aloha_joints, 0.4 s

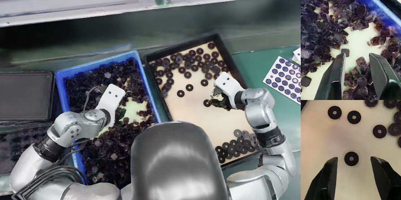R joints -26 -47 -3 -21 0 68 66, 284 -201 76, 42 39 -82, 67 -74 -1, 40. L joints -49 73 -29 -28 -103 61 27, 269 114 98, 46 -37 -81, -60 -80 3, 29. Camera 50 46 756, 34 -4 -94, -11 -99 1
[-0.856, 1.281, -0.497, -0.491, -1.800, 1.073, 0.475, 0.35, -0.452, -0.816, -0.049, -0.371, 0.003, 1.182, 1.147, 0.49]

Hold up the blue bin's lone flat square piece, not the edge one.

[-1.157, 1.051, -0.725, -0.125, -1.725, 1.385, 0.436, 0.36, -0.478, -0.810, 0.064, -0.271, -0.012, 1.074, 1.131, 0.48]
